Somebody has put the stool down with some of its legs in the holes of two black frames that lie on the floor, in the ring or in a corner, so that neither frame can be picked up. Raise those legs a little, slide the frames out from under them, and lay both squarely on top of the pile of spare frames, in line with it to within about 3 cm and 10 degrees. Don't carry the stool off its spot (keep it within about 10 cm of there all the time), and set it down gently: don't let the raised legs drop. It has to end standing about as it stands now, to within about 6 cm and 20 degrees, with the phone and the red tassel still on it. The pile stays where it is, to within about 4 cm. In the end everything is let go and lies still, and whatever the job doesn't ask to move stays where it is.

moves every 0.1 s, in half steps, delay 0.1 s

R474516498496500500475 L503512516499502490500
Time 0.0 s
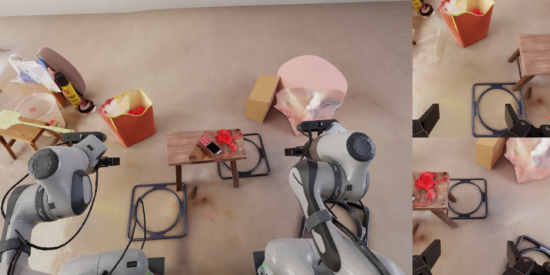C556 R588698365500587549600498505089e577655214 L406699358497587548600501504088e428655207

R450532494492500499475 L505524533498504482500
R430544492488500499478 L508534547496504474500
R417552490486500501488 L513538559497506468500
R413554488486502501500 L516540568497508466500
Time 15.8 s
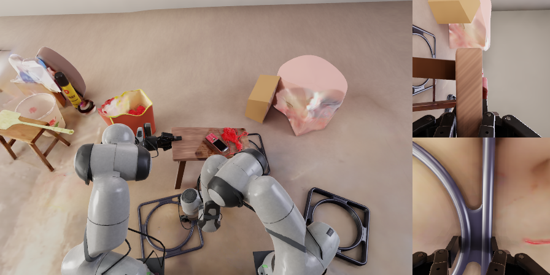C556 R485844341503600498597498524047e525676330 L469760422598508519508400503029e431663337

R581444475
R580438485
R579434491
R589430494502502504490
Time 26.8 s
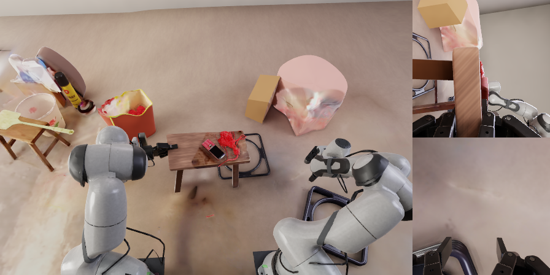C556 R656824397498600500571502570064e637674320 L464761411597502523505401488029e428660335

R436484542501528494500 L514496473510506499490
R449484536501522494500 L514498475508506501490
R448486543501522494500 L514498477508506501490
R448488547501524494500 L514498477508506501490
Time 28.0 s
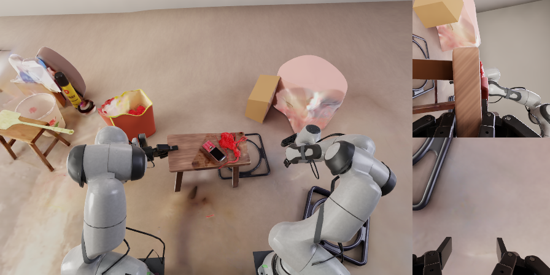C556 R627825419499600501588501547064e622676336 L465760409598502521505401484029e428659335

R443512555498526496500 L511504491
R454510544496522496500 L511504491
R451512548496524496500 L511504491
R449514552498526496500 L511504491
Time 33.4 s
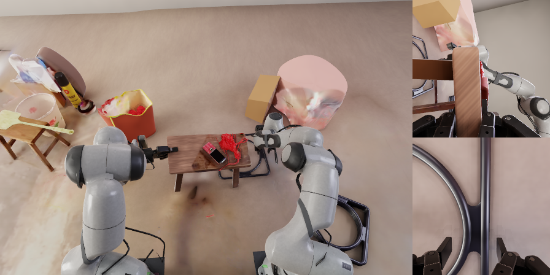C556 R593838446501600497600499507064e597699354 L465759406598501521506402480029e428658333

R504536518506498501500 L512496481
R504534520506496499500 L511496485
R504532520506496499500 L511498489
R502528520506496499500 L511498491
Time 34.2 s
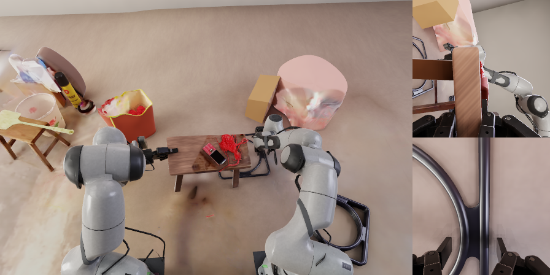C556 R594841445500600496600500507064e598702355 L465759405598501521506403478029e428657333

R502518520506496499500 L511498493
R500518518506496499500 L511498493
R499514514 L511498493
R499508508 L511498493
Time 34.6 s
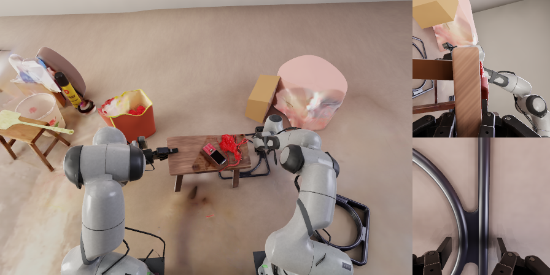C556 R594843447500600498600500508064e597704355 L465759404598501521506403478029e428657333

R502502504 L511500493
R504496502 L511500493
R504494500 L511500493
R502496498 L511500493
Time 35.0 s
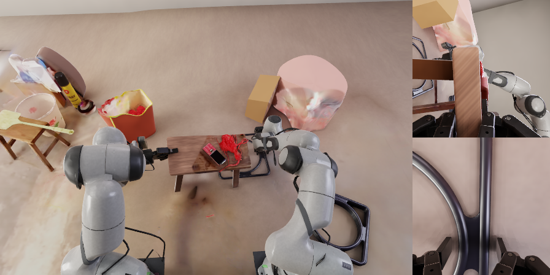C556 R593844448501600500600499509064e597705355 L465759404598501521506403478029e428657333

R502498496 L510500495
R500498496 L510500495
R500498496 L510500495
R500498496 L510500495
R500498496 L510500495
R500498496 L510500495
R500498496 L510500495
R500498496 L510500495
R500498496 L510500495
R500498496 L510500495
R500498496 L510500495
R500498496 L510500495
R500498496498502500460 L510500495
R500498496498502500460 L510500495
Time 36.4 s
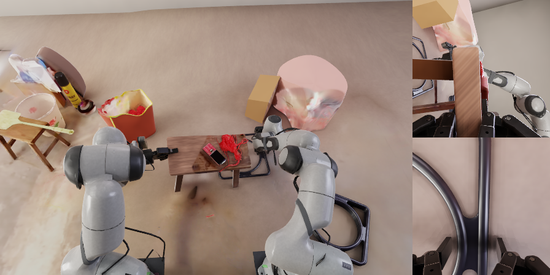C556 R594844448501600500600499509062e597705355 L465758404598501521506403478029e428657333

R500498496498502500460 L510500495
R501500494498502500460 L510500495
R501502492498502500460 L510500495
R501502492498502500460 L510500495
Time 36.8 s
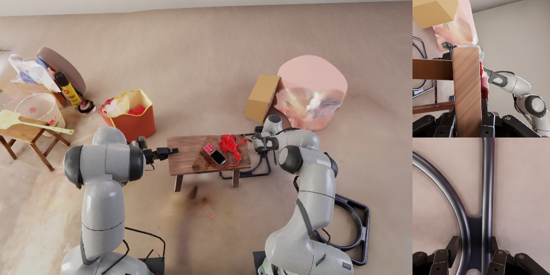C556 R594843449501600500600499509047e597705355 L465758404598501521506403478029e428657333

R501502492498502500460 L510500495
R501502494 L510500495
R501502494 L510500495
R501502494 L510500495
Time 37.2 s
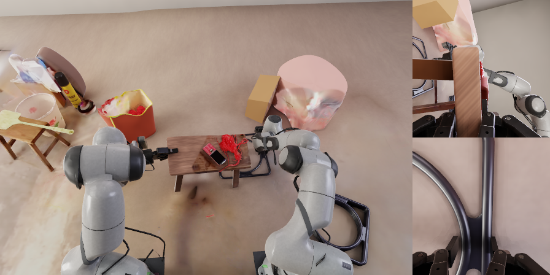C556 R594843449501600500600499508047e597705355 L465758404598501521506403478029e428657333

R501502494 L510500495
R501502494 L510500495
R500502496 L510500495
R500502496 L510500495
R500502496 L510500495
R500498496 L510500495
R500494496 L510500495
R500488498 L510500495
R500484500 L510500495
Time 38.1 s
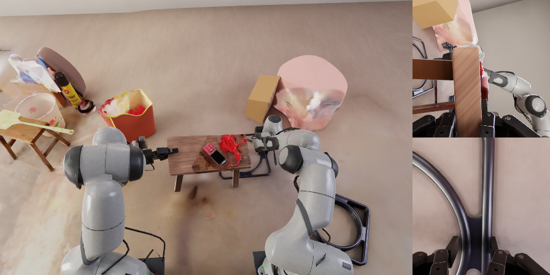C556 R594843448501600499600499508047e597704355 L465758404598501521506403478029e428657333

R500484504 L510500495
R497486506 L510500495
R497486510 L510500495
R497486512 L510500495
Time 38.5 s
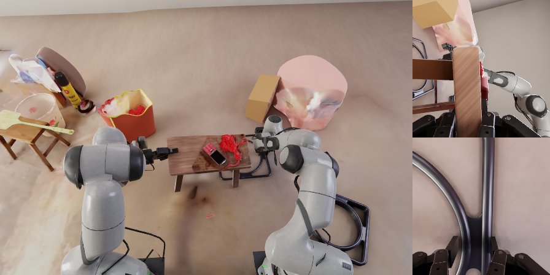C556 R594843446501600498600499508047e597703355 L465758404598501521506403478029e428657333

R497486514 L510500495
R499486514 L510500495
R497486514 L510500495
R497490510 L510500495
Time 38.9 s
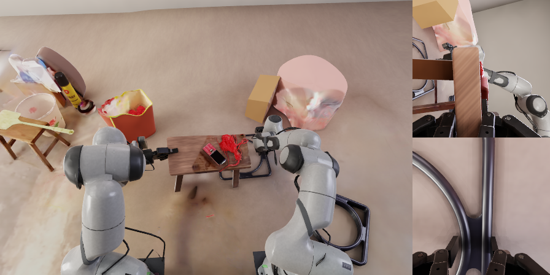C556 R594842447502600498600499508047e597703355 L465758404598501521506403478029e428657333

R495496506 L510500495
R494500503 L510500495
R494502501 L510500495
R494502501 L510500495
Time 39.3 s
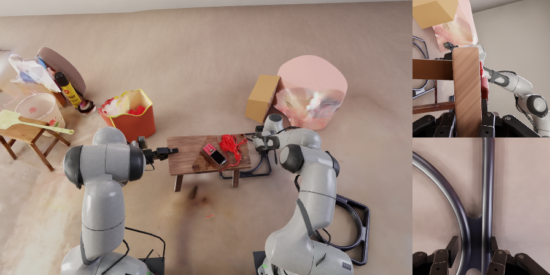C556 R594841448502600499600498508047e597702355 L465758404598501521506403478029e428657333

R496502502 L510500495
L510500495
L510500495
L510500495
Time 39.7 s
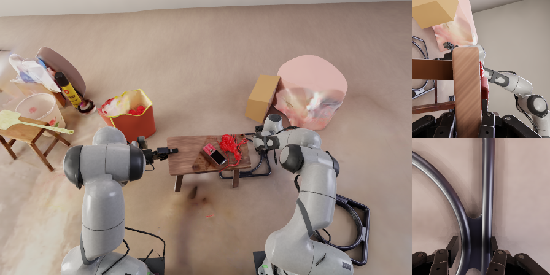C556 R594841448501600499600499508047e597702355 L465758404598501521506403478029e428657333

L510500495
L510500495
L510500495
L510500495
L510500495
L510500495
L510500495
L510500495
L510500495
R530502505 L510500495
R560502507500502500490 L510500495
R568500508 L510500495
R587500510500506500490 L510500495
R595502513500506500490 L510500495
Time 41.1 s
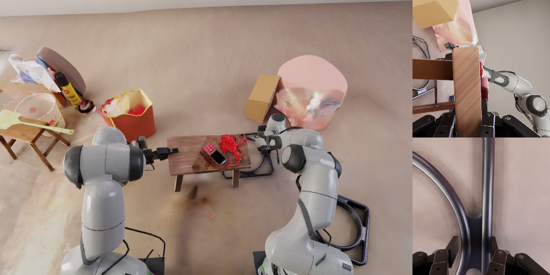C556 R599841448502600499600498508047e599703354 L465758404598501521506403478029e428657333

R593502514500506502490 L510500495
R595502513500506502490 L510500495
R595502511500506502490 L510500495
R589500510500508502490 L510500495
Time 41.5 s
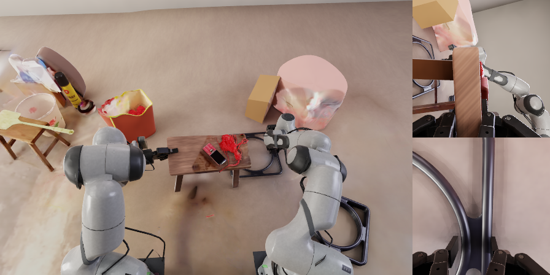C556 R614840448503600499600498506047e604704353 L465758404598501521506403478029e428657333

R587494498500500504490 L510500495
R585488488500494504490 L510500495
R582484477500488504490 L510500495
R576474461498482504490 L508504501
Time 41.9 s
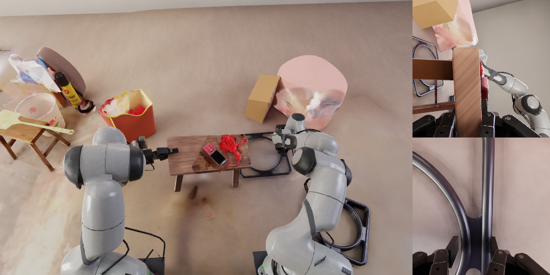C556 R627839447503600500600497507047e610706351 L465758404598501521506403478029e428657333

R567462448498478504490 L507508507494502499490
R560452437498474504490 L505512514492502497490
R539456445500478504490 L505512514492502497490
R535454441500478504490 L504516522490504497490
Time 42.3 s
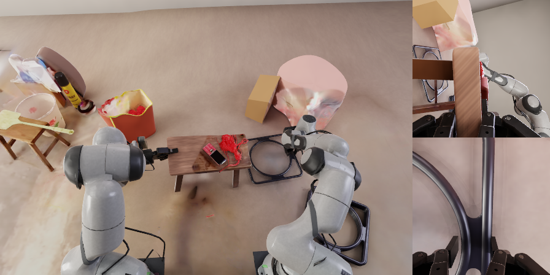C556 R639836442502600499598498518047e616702348 L465758404598501521506403478029e428657333

R536454435502474502490e533418465 L501520528486504497490
R543452428502472502490 L499524534484504497490
R534460439502478502490 L499524530486502497490
R540460431502478500490 L497526530484502495490
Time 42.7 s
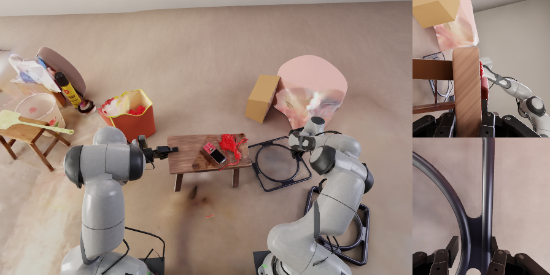C556 R645832434501600499595499530047e621695344 L465759406598501521506402480029e427658334

R543460428502474500490 L497528532484502495490
R545460422502472500490 L495532536482502494490
R534466437502478502490 L497530532484502495490
R536466433504478502490 L497530532484502495490
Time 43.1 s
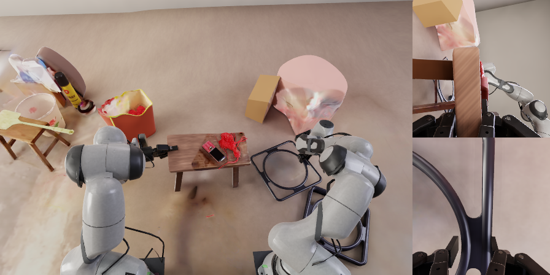C556 R653828425501600498591500542047e625688339 L465760409598501521505401484028e426660335

R536468431504476502490 L497532532484502495490
R543470422504472500490 L497532536484502495490
R532472437504478500490 L497530530486500495490
R534476433504478500490 L497532532486500495490
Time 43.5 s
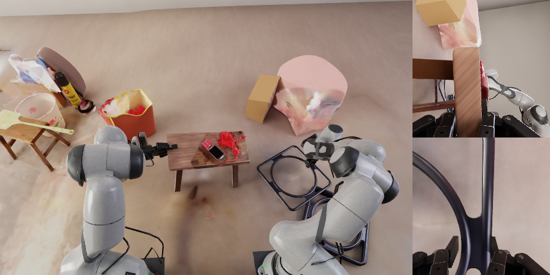C556 R660826416501600498585500552047e630683333 L464762412598502520504401488028e426662337

R535476429504476500490 L497534532486500495490
R539478421504474500490 L497538534485500493490
R530480436504480500490 L497534530486500495490
R532482433504480500490 L500534526488502495490
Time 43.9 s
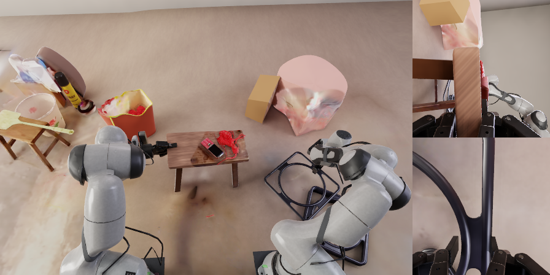C556 R666825406501600498578500562047e634679327 L463764415598501520503400492028e425665338

R534484431504478500490 L502532524490502495490
R537486423504474500490 L502532524492502495490
R530486438504480500490 L502530520494502495490
R532486435504480500490 L502532518494500495490
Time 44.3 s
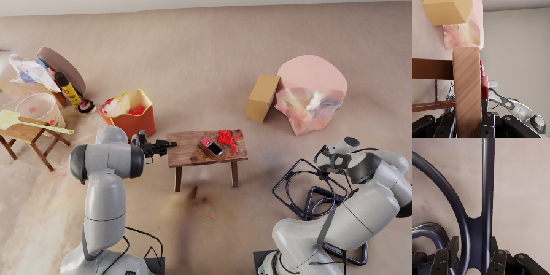C556 R672825396501600498571501570047e637677322 L462765417598502520503400495028e425667340

R534488433504478500490 L502534518494500495490
R539488425506474501490 L502536520494500495490
R529486440506480501490 L502534518496500496490
R534488437506480501490e512476459 L504536518496502496490
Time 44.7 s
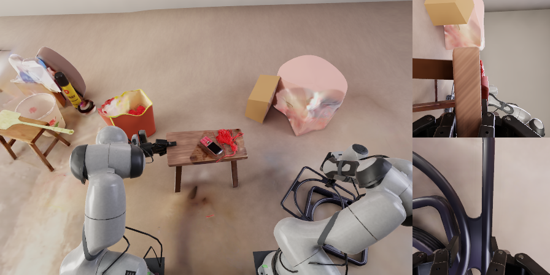C556 R678826386500600498562501578047e641676316 L462766418598501520502400497028e424668340

R534488435504478500490e510476459 L504536518496502496490
R539488427504474500490 L504538520496502496490
R533486441504480498490 L504538518
R533492441504482498490 L504540518
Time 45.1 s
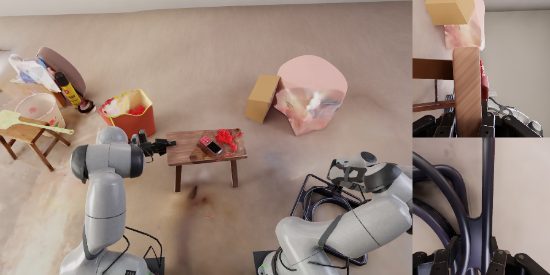C556 R683827377499600499553502585047e644675310 L461767420598501520501400498028e424670341

R529498448504482498490 L504540518496500496490
R526500452504482498490 L506542521
R524500462504486498490 L506542521494500497490
R516508473504492498490 L506544521494498497490
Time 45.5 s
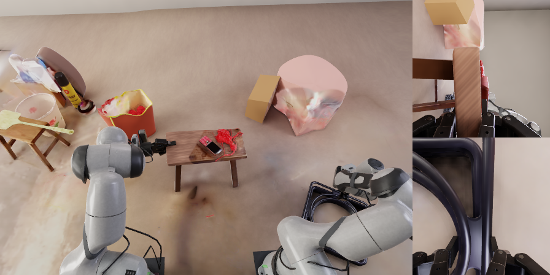C556 R688828369499600499545502589047e646674305 L461768420598500519500400498028e423672342

R511514485504496498490 L506544521494498497490
R507518495 L506544521494498497490
R506522499 L506546523494498497490
R508522499 L506546523492498499490
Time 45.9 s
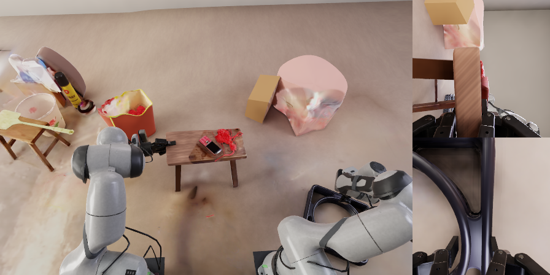C556 R688829366498600499543502590047e647675304 L461768421598499519500400498028e423673343

R512518499 L508546523492498499490
R514514501 L506548525492498499490
R514512501 L506552527492498499490
R514510501 L506552525492498499490
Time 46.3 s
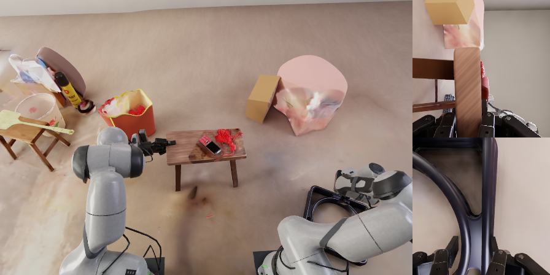C556 R688830366498600499542502591047e647676304 L461769422598499519499400499028e422674343

R514510501 L506550523492498499490
R514510501 L506548519494498499490
R512510501 L507546517494498499490
R510506501 L509544517494498499490
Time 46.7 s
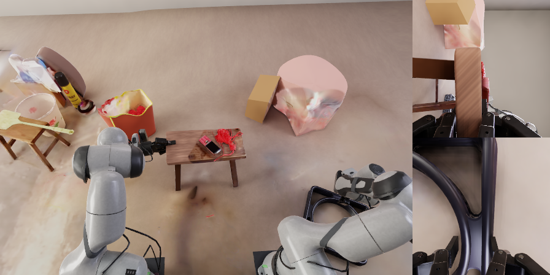C556 R688831365499600500542501591047e647676304 L460770422598499519499400499028e422675344

R508506503 L509544515494498499490
R508504503 L509544515494498499490
R506504503 L509544515494496499490
R506504501 L509544515494496499490
R506504501 L509544515494496499490
R504504500 L509544515494498499490
R504504500 L509544515494498499490
R502504500 L509544515494498499490
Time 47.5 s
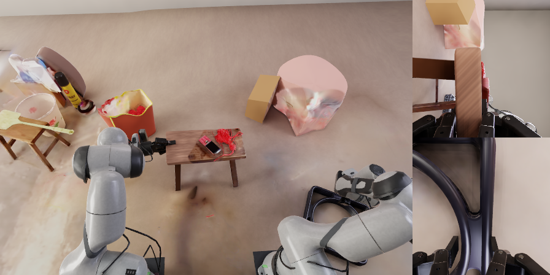C556 R689831366499600501543500590047e647677304 L460770423598499519499400500028e422675344

R502504500 L509544515494498499490
R502504500 L505548514494498499490
R502504500 L503552512494498499490
R502504500 L499556512494498499490
R502504500 L497558512494498499490
R502504500 L495558512
R502504500 L495562510
R502504500 L495562510
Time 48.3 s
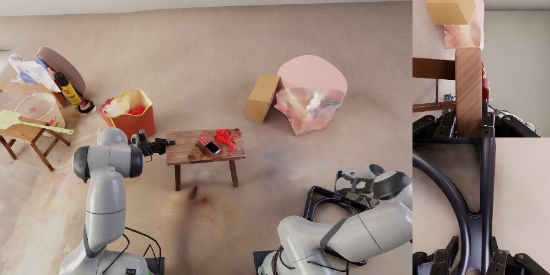C556 R689831366499600501543500590047e647677304 L460770423598498519498400500028e421676344

R502504500 L495562510496498502490
R502504500 L495562510496498504490
R502504500 L495562510496498504490
R502504500 L495562510496498504490
R502504500 L495562510496498504490
R502504500 L495562510496498504490
R502504500 L495562510496498504490
R502504500500500498517 L495562510496498504540
R502504500500500498517 L495562510496498504540
R502504500500500498517 L495562510496498504540
R500502502500500500511 L489562507494496503540
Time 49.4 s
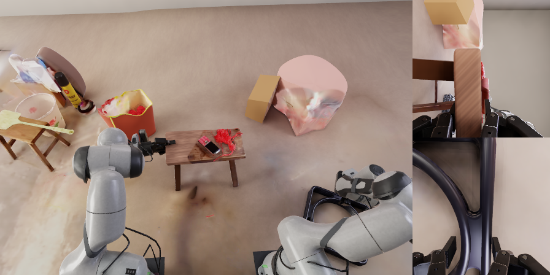C556 R690832365500600501542499591057e648677304 L461770423598497518497400499041e421677345

R493496505 L486560503492496503540
R493490505 L486550499492496503533
R494490503 L488532499494496503523
R494490501 L492518499496498504514
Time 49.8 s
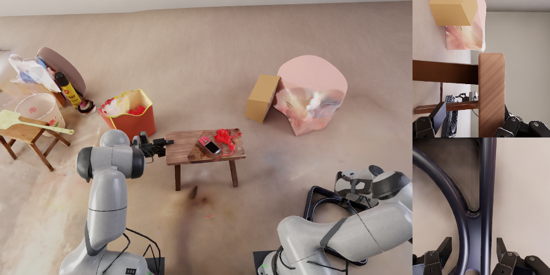C556 R690833366500600501542499591064e648678304 L460777424598497519497400501079e421681346

R496490500 L496506500498498504505
R496490500
R496490498
R496492496
